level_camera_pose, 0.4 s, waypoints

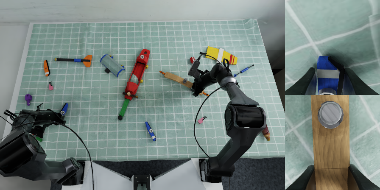R 264 894 385, -22 96 14, 49 -1 87, 30. L -405 912 235, 13 94 31, -93 1 38, 26. Camera 928, 0 93 36, 100 0 0
R566724346478596514549499587030 L399728309513594531407501538026

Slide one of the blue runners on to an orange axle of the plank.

R566724346478596514549499587017 L399725309513594531408500538014
